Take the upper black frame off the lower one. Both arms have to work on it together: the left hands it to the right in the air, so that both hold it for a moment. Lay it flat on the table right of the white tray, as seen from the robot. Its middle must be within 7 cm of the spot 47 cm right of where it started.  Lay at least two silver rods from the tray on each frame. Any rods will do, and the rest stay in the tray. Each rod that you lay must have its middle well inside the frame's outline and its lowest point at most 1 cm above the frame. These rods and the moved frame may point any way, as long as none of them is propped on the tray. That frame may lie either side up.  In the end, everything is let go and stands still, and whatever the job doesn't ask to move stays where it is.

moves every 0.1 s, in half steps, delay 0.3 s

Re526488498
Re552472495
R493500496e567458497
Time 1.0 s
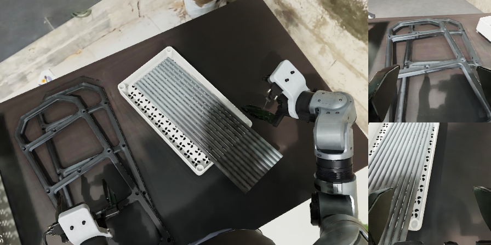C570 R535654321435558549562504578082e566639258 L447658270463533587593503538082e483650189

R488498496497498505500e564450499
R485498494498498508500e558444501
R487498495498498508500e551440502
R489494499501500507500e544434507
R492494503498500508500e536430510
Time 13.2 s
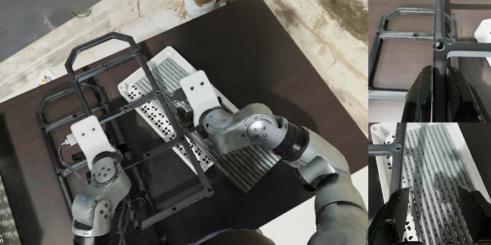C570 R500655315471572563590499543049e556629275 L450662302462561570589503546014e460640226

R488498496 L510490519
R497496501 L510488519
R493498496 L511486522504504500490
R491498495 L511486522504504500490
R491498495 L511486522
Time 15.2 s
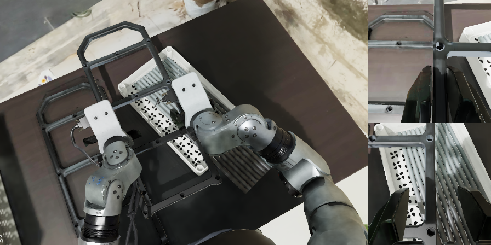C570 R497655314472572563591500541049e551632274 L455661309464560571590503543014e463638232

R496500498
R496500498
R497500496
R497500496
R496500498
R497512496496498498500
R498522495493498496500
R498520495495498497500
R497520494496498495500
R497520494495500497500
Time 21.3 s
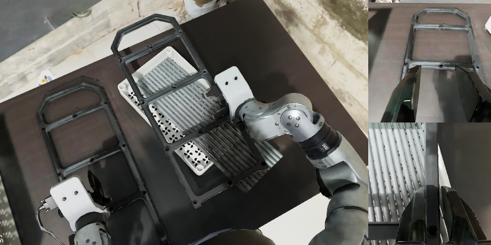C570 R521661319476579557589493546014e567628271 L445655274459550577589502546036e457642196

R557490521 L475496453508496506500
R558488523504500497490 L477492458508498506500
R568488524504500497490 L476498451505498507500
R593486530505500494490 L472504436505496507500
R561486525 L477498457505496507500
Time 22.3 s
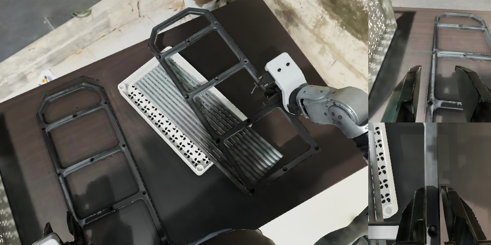C570 R547659325476579556585489552014e582615265 L438654255455540580587500549036e465633172

R576482528506498497490 L492506489
R595478534508500493490 L495508488
R569480527507500495490 L495510488
R571496524508500489490 L497510489
R580506524508498484490 L497510489
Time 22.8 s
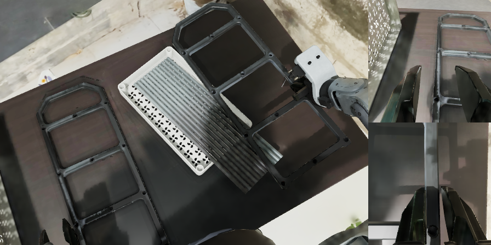C570 R562657329476578557584487553014e586609263 L437654252454538580587500549036e466631169

R587508523509498482490 L497510489
R562534514515500476490 L497510489e494486495
R535558507519502472490 L497510489e492486494
R521552504517502475490 L498510490
R521548507512502481490 L500510491
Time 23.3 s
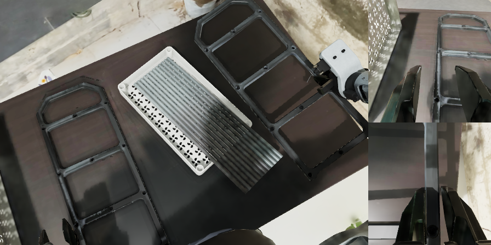C570 R575658334479577561581478555014e586609263 L436654252454538580587501549036e466631169

R528550508507502486490 L500510491
R527538505503504490490 L500510491
R531534505502502492490 L499510493
R533538501500504491490 L499510493
R533540501500504491490 L499510493
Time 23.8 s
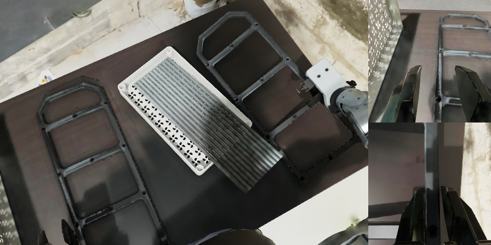C570 R576672335486573567578466553014e583618262 L436654251454538580587502549036e465630169

R533530497500506491490 L499508493
R533528497500504491490 L499508493
R532526494498504490490 L499508493
R531528493497504492490 L499508493
R531526493498504490490 L499508493e490486497
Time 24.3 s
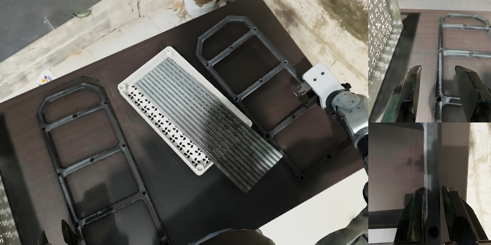C570 R576678336485572568577466553016e580622264 L436654251454538580587502549036e465629169

R532524494498506490490 L499508493e490486497
R531520493498504490490 L501508494
R530514491497504492490 L501508494
R530510491500504491490 L501508494
R527508491499504493490 L500508496
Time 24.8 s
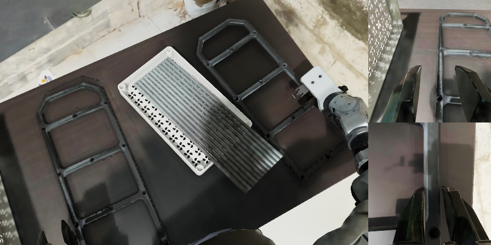C570 R577681337485572568577466553016e577624266 L436654251454538580587502549036e463628169

R525506491499504493490 L498506495
R527504491499504493515 L498506495
R524500492499504493515 L498506495
R524500492497504492512 L498506495
R520500492497504494500 L498506495
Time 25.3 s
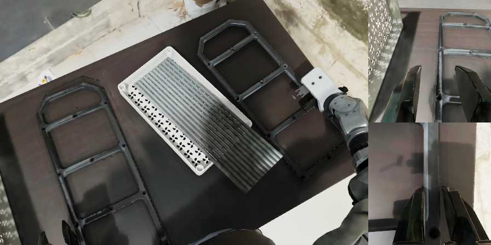C570 R578682337486572568577465553017e576625266 L436654251454539580587502549036e464628169

R524500492498504495500 L500504496
R526500493498504495500 L500504496
R526500493498504495500 L500504496
R526500493498506495500 L499504497
R525500495498506495500 L499504497
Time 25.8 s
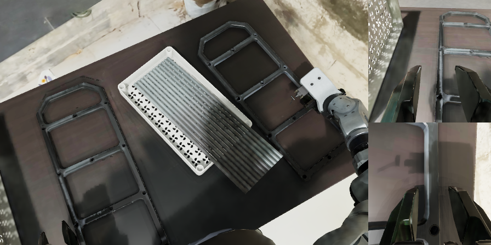C570 R577682337486572568577464553030e577624265 L436655251454539580587502549036e464628169

R525500495498506495500
R526500493498504495500
R526500493498504495500
R525500495498504495500
R525500495498506495500
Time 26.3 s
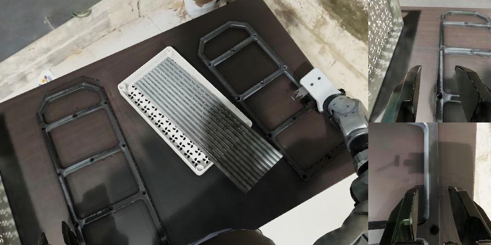C570 R577682337487572568576464553030e577624265 L436655251454539579587502550036e464628169

R526500493498504495500
R523500494497504496500
R525500495497504496500
R522480498498504495500
R519460503498504495500
R501428498499504497500
R483412489498506499500
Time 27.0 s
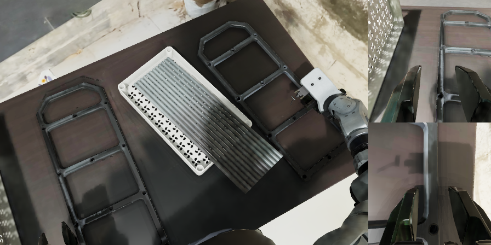C570 R578682336487572568576463554030e578623265 L436655251454539579587502550036e464628168

R460420481496504500500
R434446475493502505500
R436460471491502504500
R465474480495502502500
R464486479492502503500
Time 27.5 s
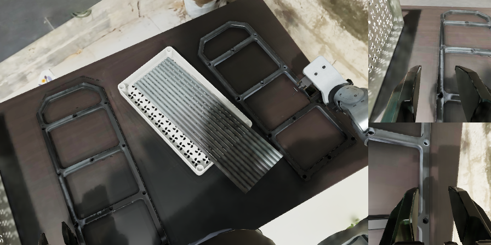C570 R573668335488573567576464554030e584615262 L436655250454540579587502550036e464628168

R457494478492502503500
R441498471489502503500
R458498481493502501500
R458502476491502500500
R453504473490502502500
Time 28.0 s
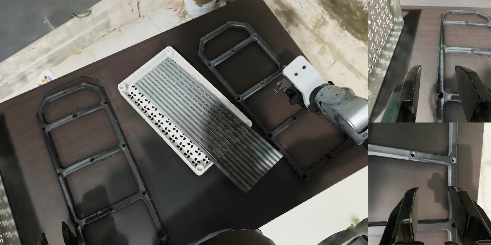C570 R559664330483576562576470557030e584613263 L436655250454540579587502550036e464628168

R438506468487500502500
R461506475490500502500
R461506475489500499500
R453506473488502501500
R435506469487500502500
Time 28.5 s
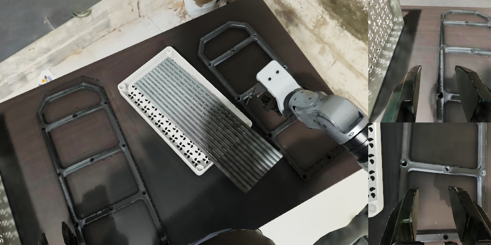C570 R544663325479579558576476560030e580617267 L436655250454540579587502550036e464628168

R463506476491500500500
R461508475489500499500
R452506475491500500500
R435506469487500502500
R463508476488500501500e476500515
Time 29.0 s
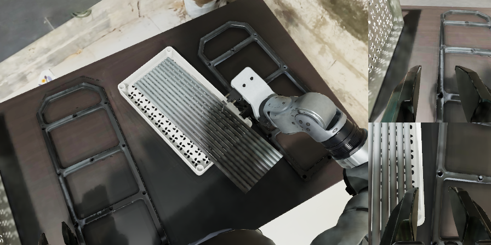C570 R531664319476582552576482563030e573622271 L436655250454540579587502550036e464628168

R463504481490500502500e480492517
R453506478490500502500
R426510464486498506500
R456508477488500501500
R462510478489500499500e476496512
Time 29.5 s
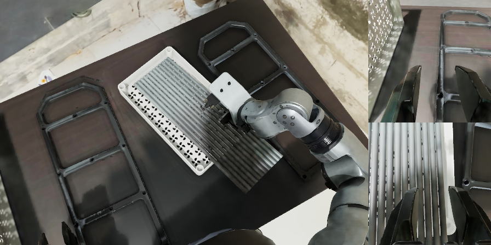C570 R516664314471584546574489566030e565625274 L436655250454540579587502550036e464628168

R466508482491500500500e478494511
R457508478490500502500
R466508482492500503500
R473506486493500501500
R484504492
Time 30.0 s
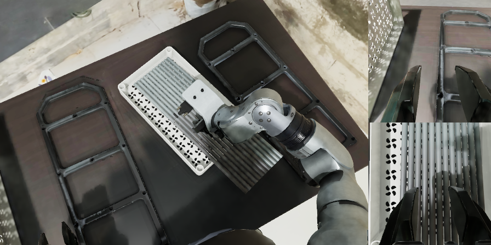C570 R505664309469586541573495568030e557626277 L436655250454540579587502550036e464628168

R488510494
R493514496
R494514499497502501500
R496514500
R494516499
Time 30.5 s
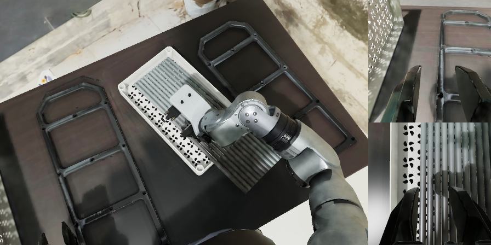C570 R500666306467587537573498568030e553627277 L436655250454540579587502550036e464628168

R496516498
R500512500
R504508502
R506506501
R504506500
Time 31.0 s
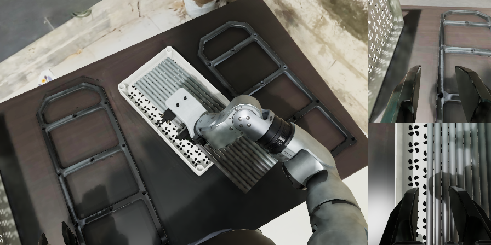C570 R497668306467587537573499568030e551628276 L436655250454540579587502550036e464628168

R504504500
R506504501
R506504501
R506504501
R506506501
R506504501
R506504501
R506504501
R506504501
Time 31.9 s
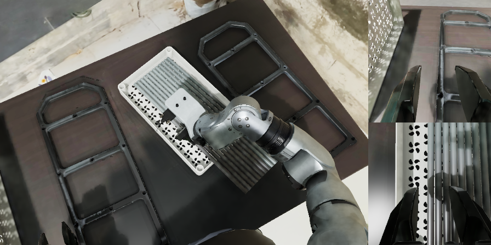C570 R497668306467587537573499568030e551628276 L436655250454540579587502550036e464628168

R506514501
R507526499
R509534500498504499500
R509534500
R508530502
R509526500501504498500
R508522497
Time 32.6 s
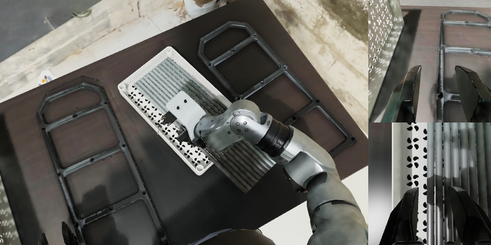C570 R498672306467587537574500567030e552629275 L436655250454540579587502550036e464628168

R511524492
R511524488496500495500
R509524482494500495500
R508526477492500494500
R507528474492500494500
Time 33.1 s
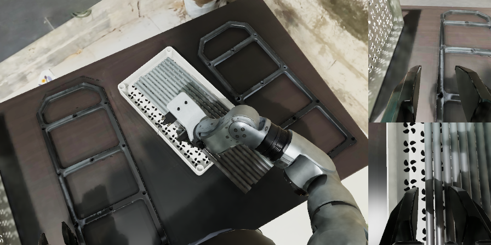C570 R497674307466585540575499566030e552631274 L436655250454540579587502550036e464628168

R504530471492498494500
R507532470493498492500
R508532472493498492500
R511528479492498494500
R506508497
